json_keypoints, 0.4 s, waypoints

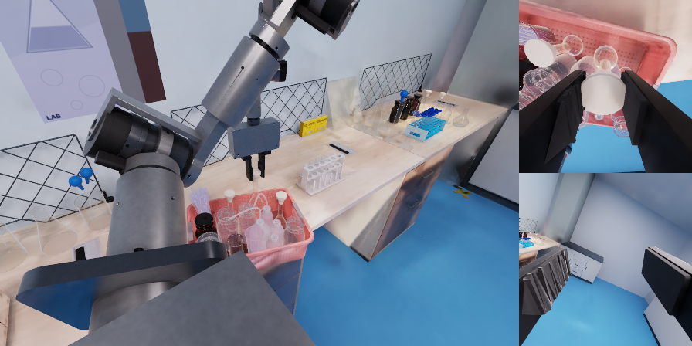R 219 -512 741, 99 6 12, 0 -89 46, 72. L 401 566 225, -2 -7 -100, 99 -14 -1, 30. Base. Head 55 35. Camera 56 46 665, 47 67 -57, 82 -57 0
{"right": {"points": [100.4, -519.2, 725.8, 219.5, -471.2, 719.4, 219.1, -552.6, 761.9]}, "left": {"points": [403.6, 574.0, 344.2, 425.7, 562.2, 224.2, 376.2, 569.1, 224.8]}, "base": [0.0, 0.0, 0.000], "head": [0.959, 0.610]}

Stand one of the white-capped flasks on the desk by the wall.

{"right": {"points": [100.4, -519.0, 726.0, 219.4, -471.2, 719.4, 219.1, -552.6, 761.9]}, "left": {"points": [405.8, 576.5, 399.1, 425.7, 565.3, 279.2, 380.9, 571.7, 279.7]}}
